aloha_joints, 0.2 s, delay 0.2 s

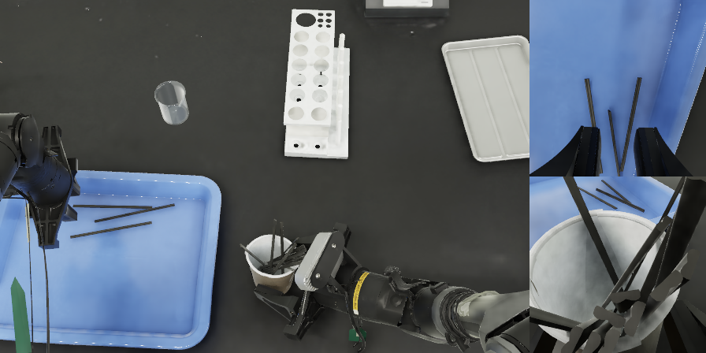R joints 31 119 -43 -44 -51 18, 311 22 44, 37 83 -41, 91 -41 -2, 54. L joints 3 109 -77 0 56 -94, 391 311 80, 16 1 -99, 98 11 16, 20. Camera 5 -3 862, 48 5 -87, 4 -100 -4
[0.053, 1.910, -1.346, 0.003, 0.977, -1.634, 0.20, 0.535, 2.070, -0.743, -0.765, -0.883, 0.317, 0.56]

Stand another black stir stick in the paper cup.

[0.076, 1.988, -1.412, -0.004, 1.120, -1.695, 0.21, 0.535, 2.070, -0.743, -0.765, -0.883, 0.317, 0.55]
